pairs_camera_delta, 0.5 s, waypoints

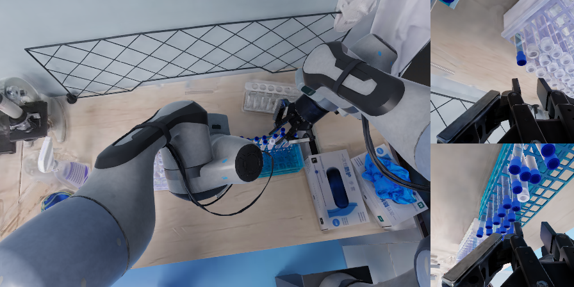R 171 -19 870, -51 54 67, 51 82 -27, 29. L -84 5 868, -43 -8 90, -67 70 -25, 27. Camera 979, 0 -33 -94

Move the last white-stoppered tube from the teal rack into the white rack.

R: position x=-1 y=+0 z=+8 rotation rx=-0.4 ry=+0.6 rz=-0.6 grip=-1 | L: position x=-2 y=-1 z=-2 rotation rx=+0.5 ry=-0.2 rz=+0.2 grip=-1
